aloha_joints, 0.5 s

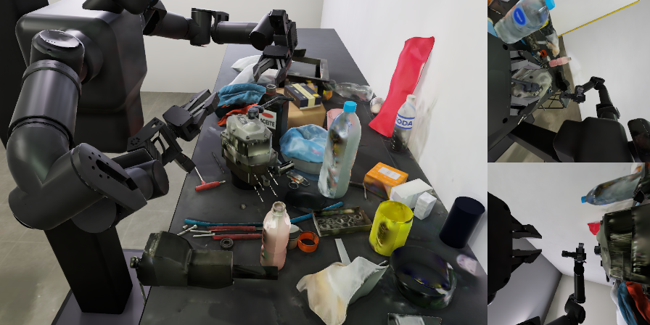R joints 112 -111 -52 -139 166 43 52, 265 -58 330, 62 68 38, -74 68 -1, 24. L joints -53 58 -51 -96 49 6 -83, 406 145 304, -32 -87 -37, -93 36 -5, 60. Camera 397 -849 692, -5 82 -57, 100 6 0
[-0.925, 1.007, -0.885, -1.682, 0.851, 0.113, -1.442, 0.56, 1.950, -1.935, -0.914, -2.429, 2.891, 0.747, 0.913, 0.22]

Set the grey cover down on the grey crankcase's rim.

done
